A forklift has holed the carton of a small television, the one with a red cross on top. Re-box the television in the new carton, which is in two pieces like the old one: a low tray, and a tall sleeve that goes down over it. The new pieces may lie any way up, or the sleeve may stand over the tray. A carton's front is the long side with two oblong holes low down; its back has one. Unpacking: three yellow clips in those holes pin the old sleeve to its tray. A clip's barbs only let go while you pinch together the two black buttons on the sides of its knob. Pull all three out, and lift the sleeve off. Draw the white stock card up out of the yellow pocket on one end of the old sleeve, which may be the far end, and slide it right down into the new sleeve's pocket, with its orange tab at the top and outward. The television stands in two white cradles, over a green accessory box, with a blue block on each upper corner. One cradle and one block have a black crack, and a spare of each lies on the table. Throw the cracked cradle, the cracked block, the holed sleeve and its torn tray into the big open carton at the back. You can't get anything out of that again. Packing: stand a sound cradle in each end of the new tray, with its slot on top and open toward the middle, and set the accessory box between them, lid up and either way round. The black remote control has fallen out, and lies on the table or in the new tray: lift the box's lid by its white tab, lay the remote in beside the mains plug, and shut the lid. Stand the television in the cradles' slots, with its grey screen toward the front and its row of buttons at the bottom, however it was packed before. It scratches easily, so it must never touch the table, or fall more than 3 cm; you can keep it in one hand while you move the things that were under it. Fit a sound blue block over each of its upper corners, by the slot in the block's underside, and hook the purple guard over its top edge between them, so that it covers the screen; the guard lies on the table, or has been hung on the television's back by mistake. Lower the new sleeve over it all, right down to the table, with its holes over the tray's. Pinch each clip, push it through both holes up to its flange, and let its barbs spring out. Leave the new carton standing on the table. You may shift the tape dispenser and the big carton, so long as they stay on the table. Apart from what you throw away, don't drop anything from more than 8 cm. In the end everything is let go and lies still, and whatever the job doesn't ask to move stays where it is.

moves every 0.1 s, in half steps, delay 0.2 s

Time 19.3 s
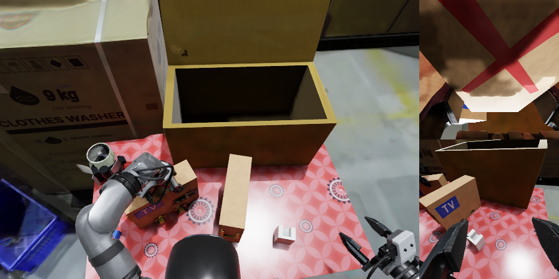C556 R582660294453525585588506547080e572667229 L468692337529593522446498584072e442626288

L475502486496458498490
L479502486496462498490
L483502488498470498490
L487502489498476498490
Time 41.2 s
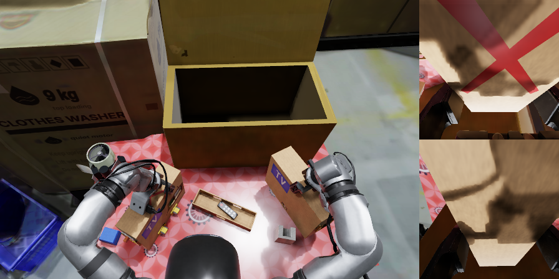C556 R567677327497598521409506458072e563623277 L458692333516593532411499546072e434627283

R558520492499540506490
R546524494498532504490
R536526495500524504490
R526518497500518502490
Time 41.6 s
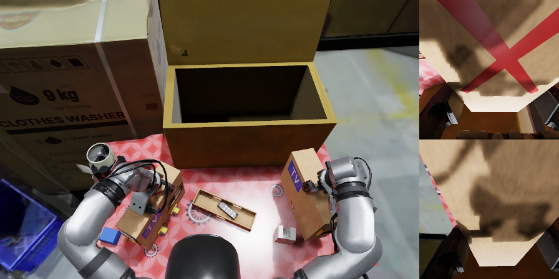C556 R576680325498598521402501482072e564625278 L458692333516593532411499546072e434627283

R514516501500510500490
R508516501
R500516502
R500516502
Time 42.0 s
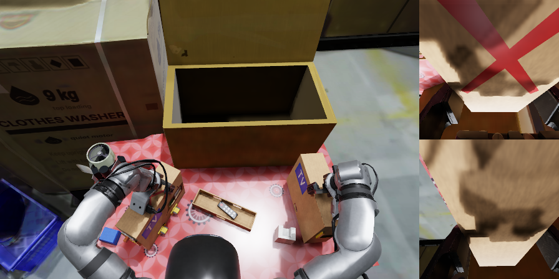C556 R580684324498598521400500492072e565627278 L458692333516593532411499546072e434627283

R500516500
R502516500
R502514500
R504510500
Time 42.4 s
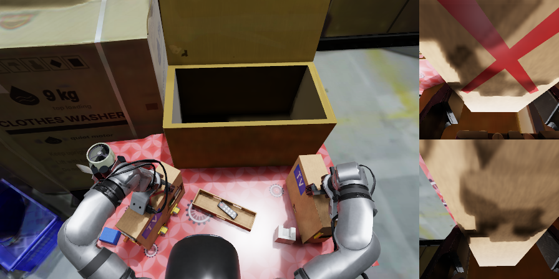C556 R580687325498598521400500492072e565628279 L458692333516593532411499546072e434627283

R504506498
R504506496
R504506496
R504506496
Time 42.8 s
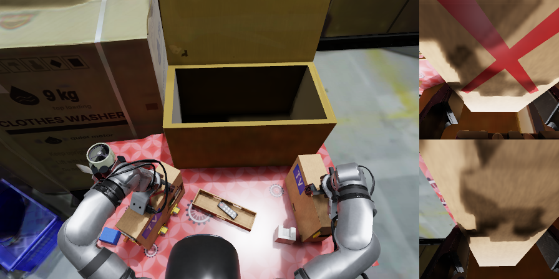C556 R580688325498597522400500492072e566629279 L458692333516593532411499546072e434627283

R503506494
R503506494
R503506494
R504504496
R504504496
R506504495
R505506493
R505506493
R506506495
R504506496
R505504493
R505504493
R505506493
R504506496
R504506496
R503504494
R503504494
R505506493
R503506494
R504504496
R504504496498500498514
R505504493498500498509
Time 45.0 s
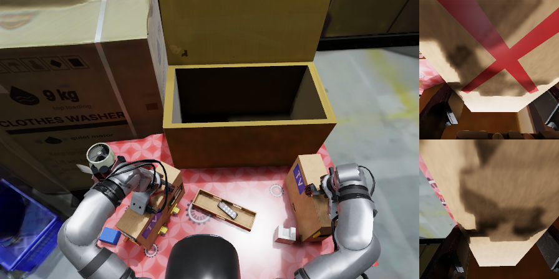C556 R580688325498597522400500492072e566629279 L458692333516593532411499546072e434627283

R504506496498500498507
R506504495
R506504495
R506502495
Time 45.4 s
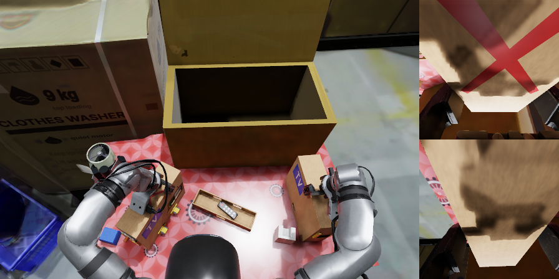C556 R580688325498597522400500491079e566629278 L458692333516593532411499546072e434627283

R506502495
R506502497
R506502497
R506502497
R506502495
R506502495
R506504497
R506502497
R506502497
R506502497
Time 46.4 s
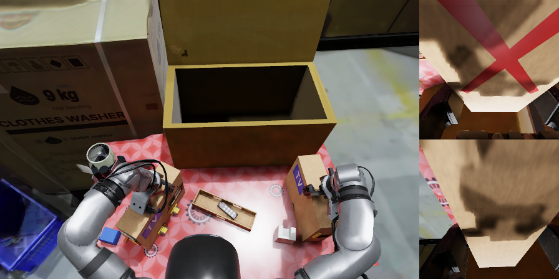C556 R580688325498597522400500491079e566629278 L458692333516593532411499546072e434627283

R506502497
R506502497
R506502497
R506502497
R506502497
R506502497
R506502497
R506502495
R504502496
R504502498
R502502498
R504502498
R504502498
R504502498
R504502498
R505476489
R504450483
R506430479
R509434473
R494446478498504502500
